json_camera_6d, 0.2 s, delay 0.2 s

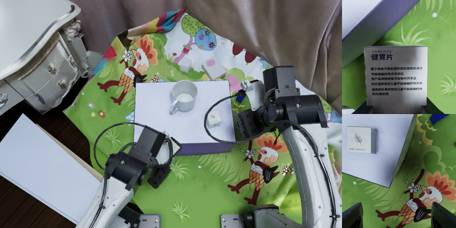R 218 21 746, -11 11 99, 94 -32 14, 65. L -37 156 800, 24 17 96, 75 60 -29, 33. Camera 928, -1 -42 -91
{"right": {"position": [0.218, 0.021, 0.746], "rotation": [-0.329, -0.942, 0.074, 0.938, -0.317, 0.138], "gripper": 0.065}, "left": {"position": [-0.037, 0.156, 0.800], "rotation": [0.620, -0.785, -0.015, 0.748, 0.596, -0.293], "gripper": 0.033}}

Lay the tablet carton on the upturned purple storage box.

{"right": {"position": [0.218, 0.021, 0.746], "rotation": [-0.329, -0.942, 0.074, 0.939, -0.317, 0.136], "gripper": 0.066}, "left": {"position": [-0.058, 0.061, 0.810], "rotation": [0.341, -0.938, 0.063, 0.930, 0.328, -0.165], "gripper": 0.030}}
